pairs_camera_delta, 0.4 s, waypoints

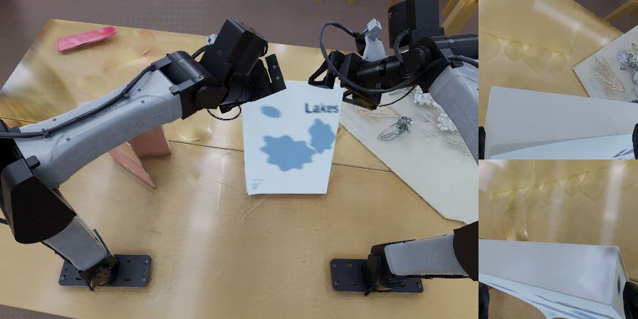R 193 -152 617, -50 -3 87, 84 25 49, 95. L 39 -158 620, 41 -24 88, 85 -25 -47, 98. Camera 732, 0 -46 -89

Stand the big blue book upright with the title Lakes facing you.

R: position x=-8 y=+48 z=-51 rotation rx=+2.3 ry=-3.5 rz=+0.8 grip=-1 | L: position x=+12 y=+51 z=-60 rotation rx=+0.7 ry=+5.0 rz=-2.2
